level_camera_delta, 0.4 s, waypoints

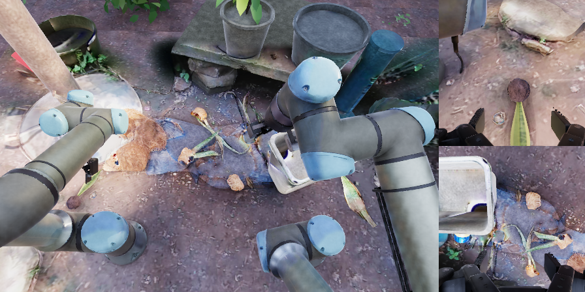R 145 589 389, -6 95 31, -93 6 -36, 73. L -506 878 365, -25 80 -55, -92 -1 40, 82. Camera 986, 1 87 50, 100 -2 0

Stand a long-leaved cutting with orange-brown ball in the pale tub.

R530368505516510502500 L488526483486505506501
